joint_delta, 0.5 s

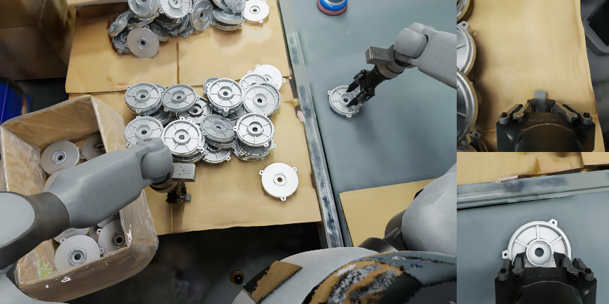R joints 20 6 -92 67 35 -4 -53, 363 -624 33, 19 19 -96, 79 -62 3, 49. L joints 152 74 -76 -89 -36 17 43, 401 16 15, -10 -12 -99, -78 62 0, 19. Camera 116 54 983, 31 -22 -92, -58 -82 0

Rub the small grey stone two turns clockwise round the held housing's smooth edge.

R495507497492502501502511 L503502501505501497500517
